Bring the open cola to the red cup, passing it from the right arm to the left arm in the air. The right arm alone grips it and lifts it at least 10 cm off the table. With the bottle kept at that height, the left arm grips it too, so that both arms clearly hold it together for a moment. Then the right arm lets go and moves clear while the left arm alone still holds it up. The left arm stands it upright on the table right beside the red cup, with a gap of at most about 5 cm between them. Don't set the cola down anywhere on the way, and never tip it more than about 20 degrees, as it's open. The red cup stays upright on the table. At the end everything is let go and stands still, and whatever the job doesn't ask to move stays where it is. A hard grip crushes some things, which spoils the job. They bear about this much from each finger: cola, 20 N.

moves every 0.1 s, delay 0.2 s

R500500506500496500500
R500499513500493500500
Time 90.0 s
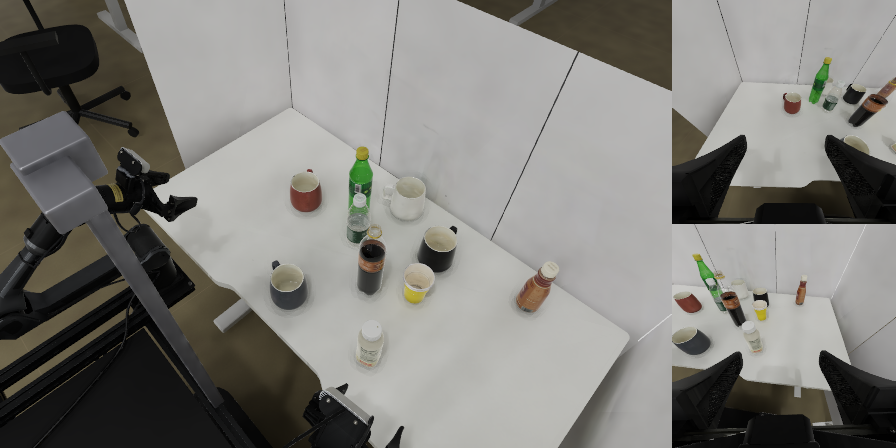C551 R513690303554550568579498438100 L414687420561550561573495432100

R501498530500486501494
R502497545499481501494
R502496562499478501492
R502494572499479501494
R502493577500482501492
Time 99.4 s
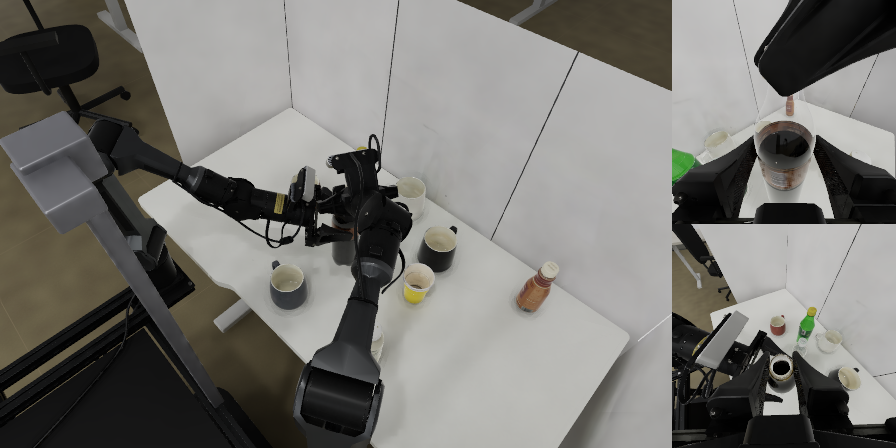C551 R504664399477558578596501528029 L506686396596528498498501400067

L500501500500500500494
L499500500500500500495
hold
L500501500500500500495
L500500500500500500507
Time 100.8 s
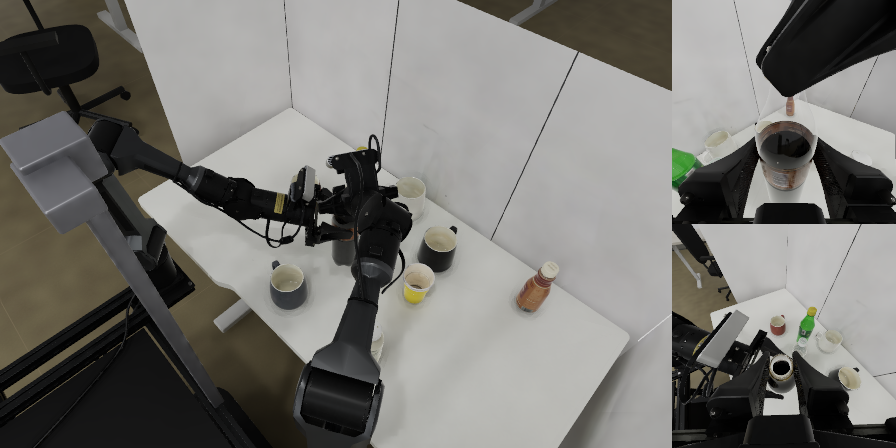C551 R504664398477558578596501528029 L506686397596528499498501400062

R502501491500503500525 L500497500
R504507483498505501511 L502488500500500496500
R510505468499511502512 L502484501500500495500
R514502457500516502508 L502485501500500495500
R517499452501518501511 L502486500500500496500
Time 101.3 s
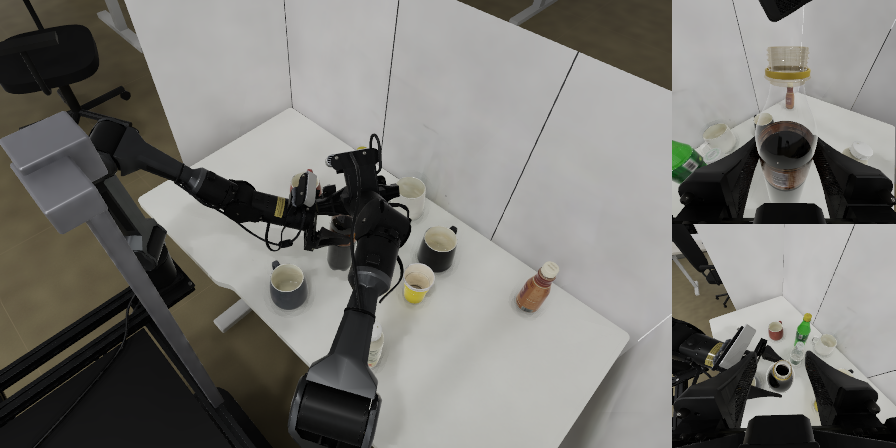C551 R504659397479554582597499525063 L505690397594533498498501400062

R519498452502517501508 L502487500500500496500
R517501462500513500507 L497490507500498497500
R513504472499509500500 L492494514500496499500
R508510485497505500500 L483497526500493500500
R506514493496503500500 L476500535500490501500
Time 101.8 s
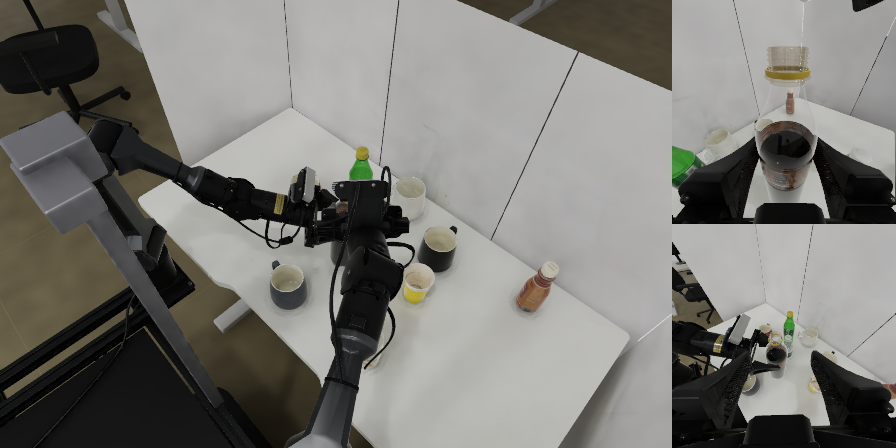C551 R509652377497546589600500504079 L506686397596529499498501400062

R504516498495501500500 L468505546499486503500
R504516499495501500500 L463508553498484503500
R504515499495501500500 L460511557498482504500
R504516499494501500500 L459514558498481504500
R503513500495500500500 L460516556498481504500
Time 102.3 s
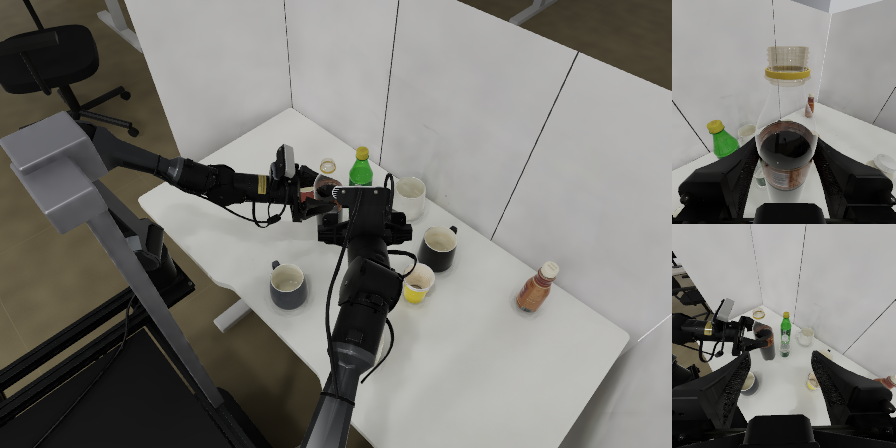C551 R510651375499545589600500501079 L496682415596525516516501401062

R501510500496500501500 L460518555497480503500
R500509501497499501500 L465520548497482503500
R499507501 L470521541498484503500
R499504501 L478517529498489502500
R499501501 L483514521498491501500
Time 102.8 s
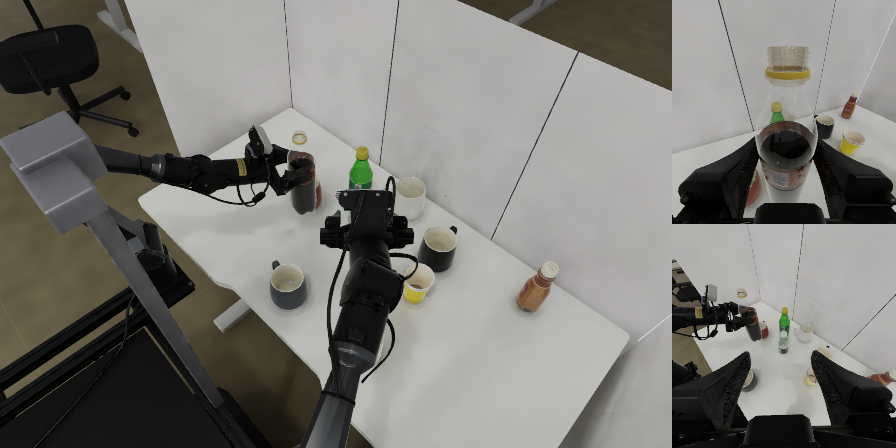C551 R511654374500548588600500500079 L480685437587527540542500409062

L490511511498495501500
L495509505
L497509501
L498509501
L498509500
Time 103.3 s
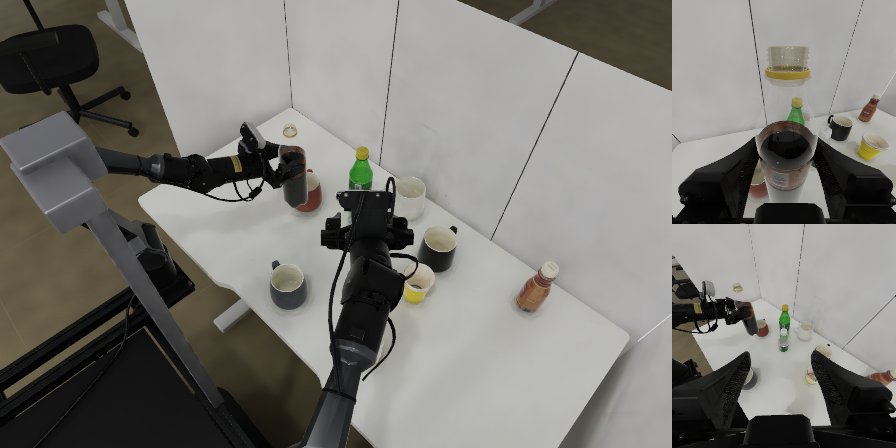C551 R511655374500549587600500500079 L475687444583527548550499414062

L498509500
L498508500
L499506500
L500504500
L500503500
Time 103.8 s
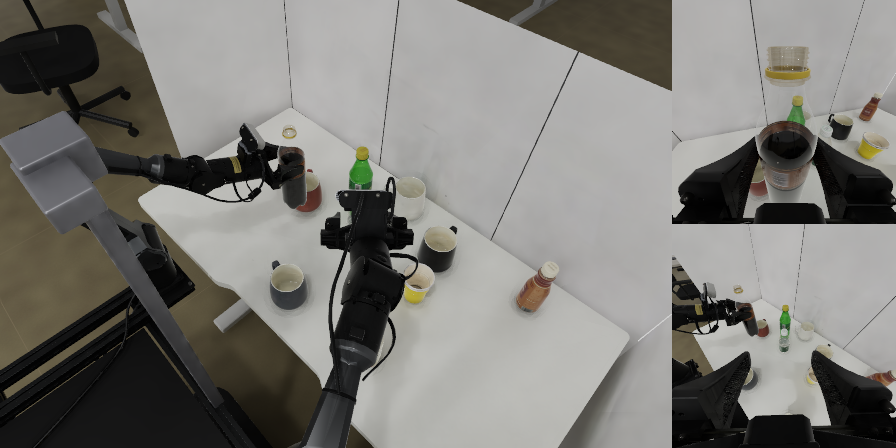C551 R511655374499549587600500500079 L475688444583528548551499414062

L500503500
L500502500
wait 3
L500508500
L500515500
L500527500
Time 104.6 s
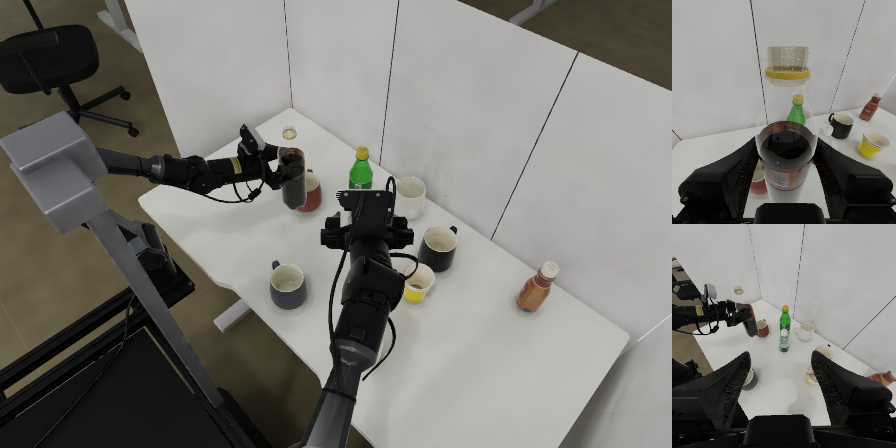C551 R511655374500549587600500500079 L475689444583528548551499414062

L500534500
L501539500
L501542500
L501536500502500498500
L500529500502500498500
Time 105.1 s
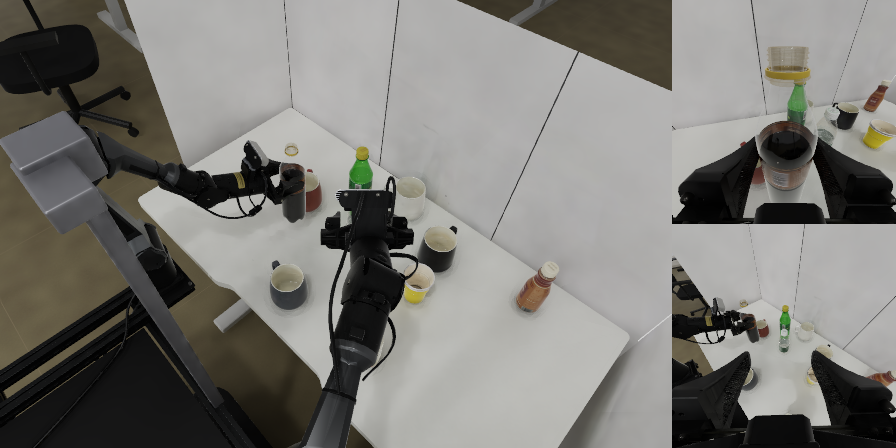C551 R511655374500549587600500500079 L474703444582531548551498414062

L500520500502500497500
L500515500502501497500
L500510499
L500508499
L500504498
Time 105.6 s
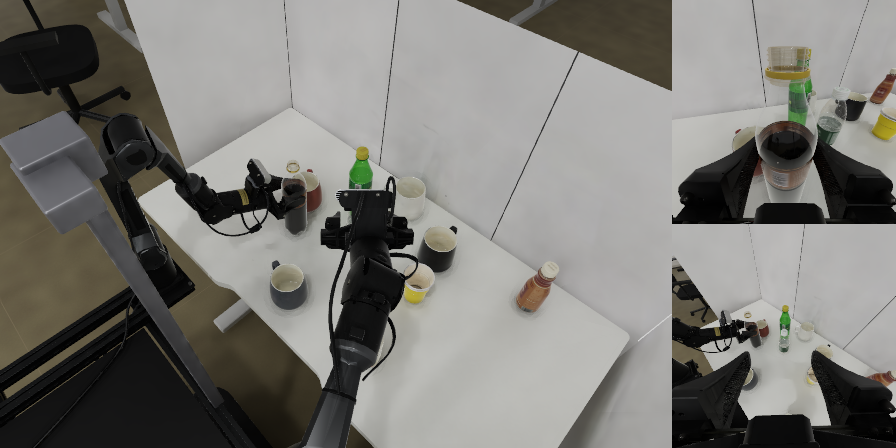C551 R511655374500549587600500500079 L474715445582530549552498414062

L500501498
L499501497
L499501497
L499501497
L499501497
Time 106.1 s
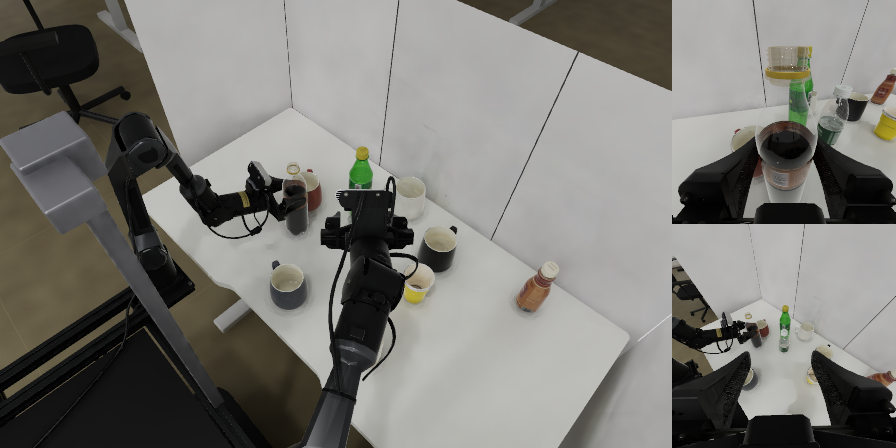C551 R511655374500549587600500500079 L475717445582528549552498414062

L499501497
L499501498
hold
hold
hold
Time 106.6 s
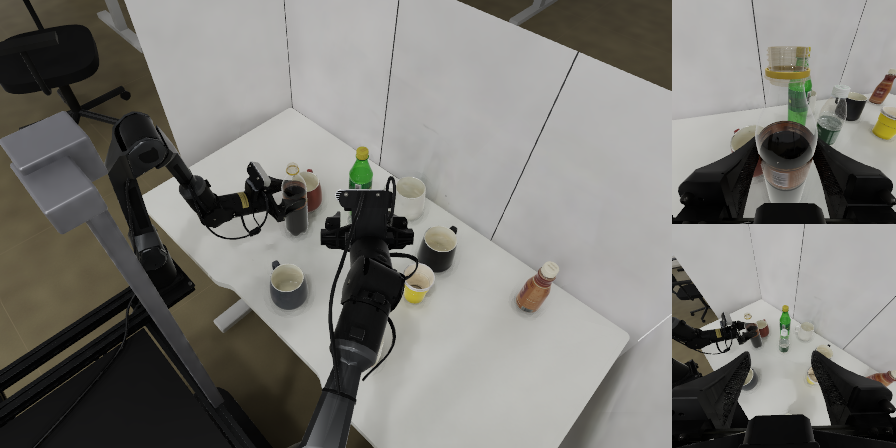C551 R511655374500549587600500500079 L474717445583528549551499414062

L500500500500500501528
L499500500500500501528
L493500496500500502527
L488501493499500503513
L477498487499500503506
